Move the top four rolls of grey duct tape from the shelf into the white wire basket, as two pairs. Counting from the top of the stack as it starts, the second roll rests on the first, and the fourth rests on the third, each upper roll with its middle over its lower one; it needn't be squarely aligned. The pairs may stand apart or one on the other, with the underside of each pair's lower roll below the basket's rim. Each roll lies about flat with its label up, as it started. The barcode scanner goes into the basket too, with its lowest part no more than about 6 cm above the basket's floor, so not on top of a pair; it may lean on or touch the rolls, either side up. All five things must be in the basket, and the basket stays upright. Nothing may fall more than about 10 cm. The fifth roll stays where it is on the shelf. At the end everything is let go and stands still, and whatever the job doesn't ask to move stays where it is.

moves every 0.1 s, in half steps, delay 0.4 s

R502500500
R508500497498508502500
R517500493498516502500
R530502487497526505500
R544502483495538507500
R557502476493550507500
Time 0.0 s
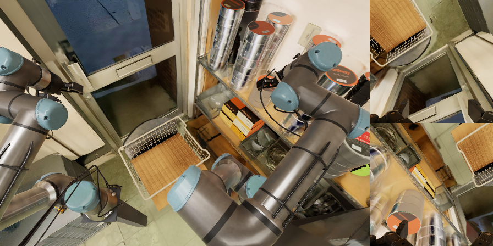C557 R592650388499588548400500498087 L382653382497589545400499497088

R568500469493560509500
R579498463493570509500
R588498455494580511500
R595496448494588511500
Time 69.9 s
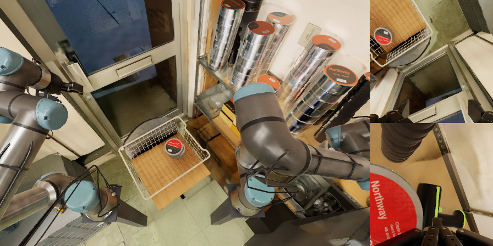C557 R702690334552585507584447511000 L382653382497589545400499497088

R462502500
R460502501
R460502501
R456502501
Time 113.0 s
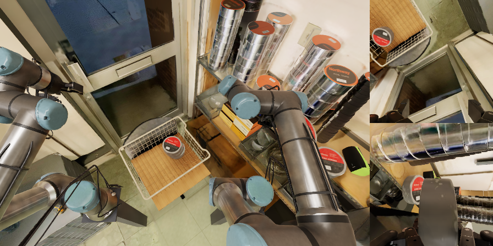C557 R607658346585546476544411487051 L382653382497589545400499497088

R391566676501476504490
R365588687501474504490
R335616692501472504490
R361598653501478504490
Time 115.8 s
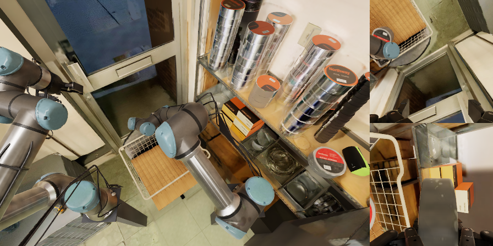C557 R487774414579554530550416519051 L382653382497589545400499497088

R478548477
R488526488
R493514493
R495508495
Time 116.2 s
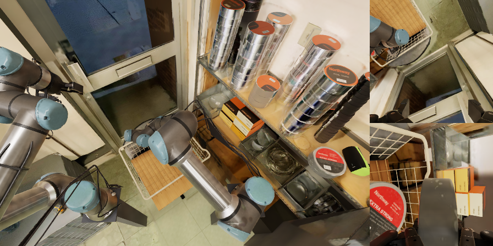C557 R478791407577555534550416522051 L382653382497589545400499497088

R497504496
R499502496
hold
hold
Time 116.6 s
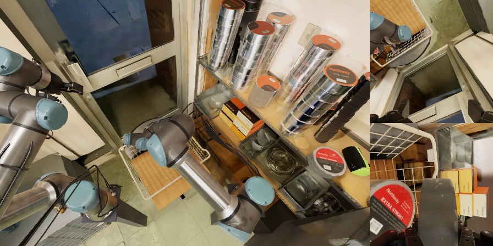C557 R476795406576554534550416523051 L382653382497589545400499497088

hold
hold
hold
R498512500
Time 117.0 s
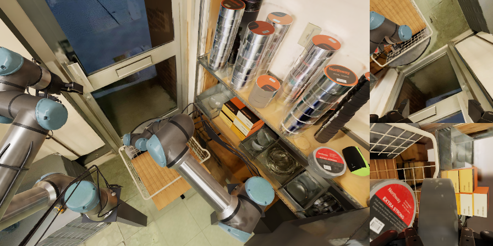C557 R475796405577554534549416523051 L382653382497589545400499497088

R494522499
R491534497
R487542496
R485546496
R485548496500498502490
R485548496
R487540496
R491528497
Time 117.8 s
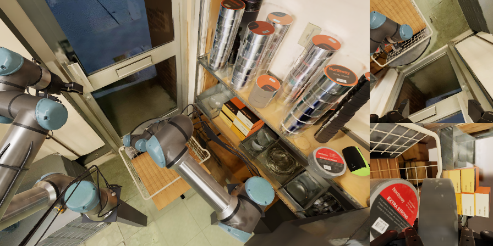C557 R475799405577554534549416523051 L382653382497589545400499497088

R494516499
R491522495500500500536
R487530492500500500536
R484538490500500500536
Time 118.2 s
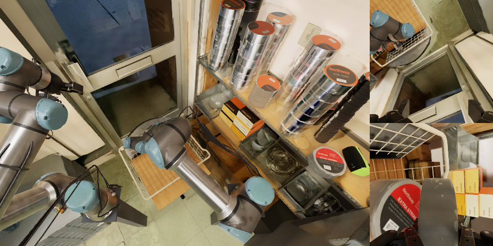C557 R473804404576555535549416523051 L382653382497589545400499497088

R482544489500500500535
R482546489500500500530
R480540491500500500516
R476530488
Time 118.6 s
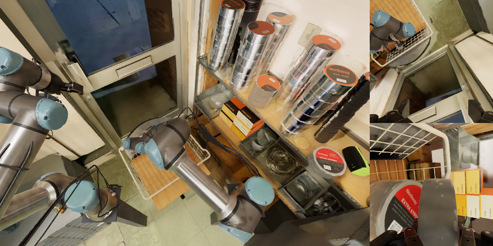C557 R472806404576554535549416523054 L382653382497589545400499497088

R469522487
R463514484
R459510483
R456508481
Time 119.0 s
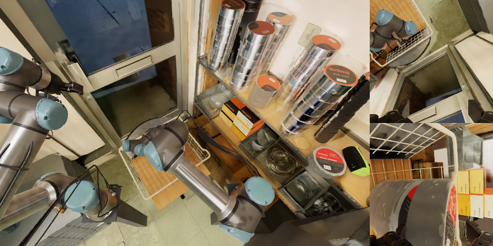C557 R470812403576554535549416523087 L382653382497589545400499497088

R456508479
R458506481
R469460485
R480414489
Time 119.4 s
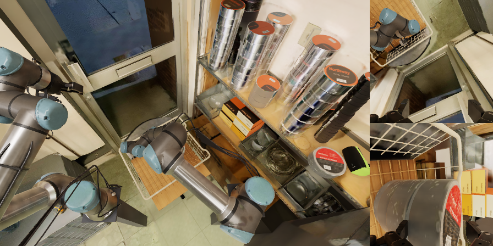C557 R466814401576554535549416523087 L382653382497589545400499497088

R489370494
R492336499
R496368499
R498406500
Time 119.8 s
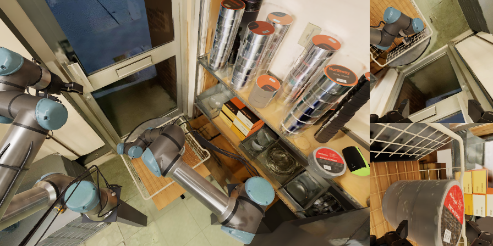C557 R461813399576554535549416523087 L382653382497589545400499497088

R500444500
R500470500
R500486500
hold
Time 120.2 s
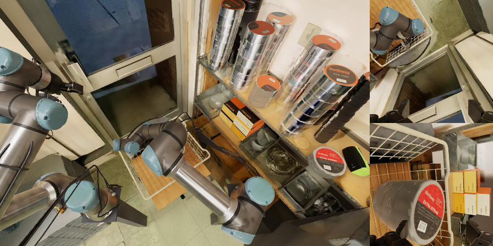C557 R460797398576554535549416523087 L382653382497589545400499497088

R500506500
R500510500
R500512500
R500510500
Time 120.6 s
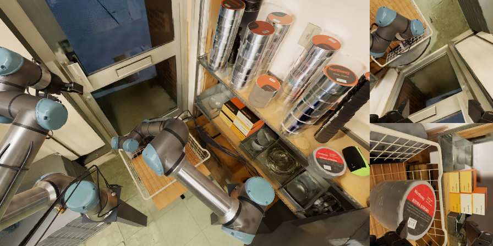C557 R460791398576554535549416523087 L382653382497589545400499497088

R500510500
R500508500
R500504500
hold
hold
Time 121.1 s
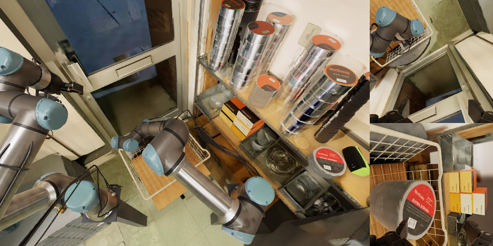C557 R460791398576554535549416523087 L382653382497589545400499497088

hold
hold
R529472493490488502500
R559446486478476502500
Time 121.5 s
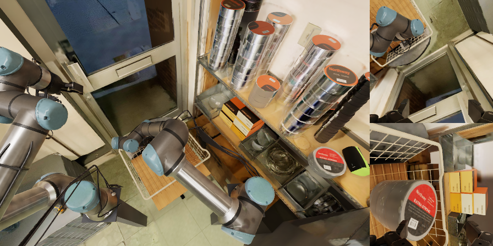C557 R460792398576554535549416523087 L382653382497589545400499497088

R587422477468466501500
R607404474462458500500
R621398470460454501500
R628394467457452499500
R632394466457450499500
R634394464457450499500
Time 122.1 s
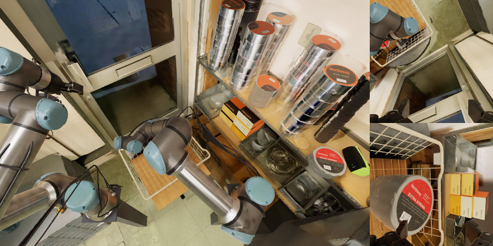C557 R466788397573557537547418533087 L382653382497589545400499497088

R636394463457450499500
R637394461457450499500
R639394461458448501500
R639394461458448501500
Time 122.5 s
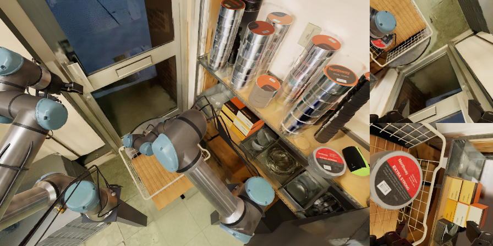C557 R480775393566564540538426556087 L382653382497589545400499497088

R641394460458448501500
R641396458460448501500
R641396458459448499500
R641398458459448499500
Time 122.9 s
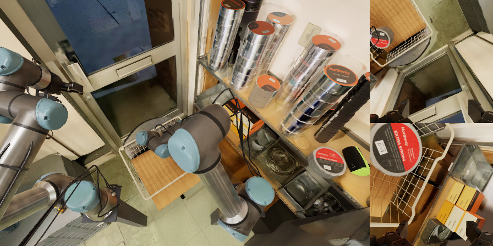C557 R497763389557571540524438575087 L382653382497589545400499497088

R643398456459448499500
R643398456460448501500
R644398454460446501500
R644398452462446500500
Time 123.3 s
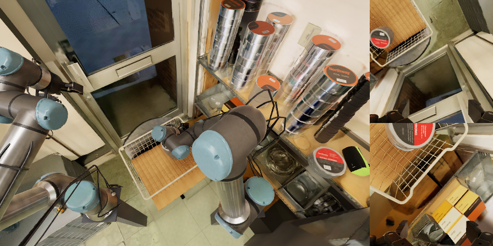C557 R514750384549579538507453588087 L382653382497589545400499497088

R609424462472458501500
R609424462472458501500
R613422459472458501500
R626414455468454501500
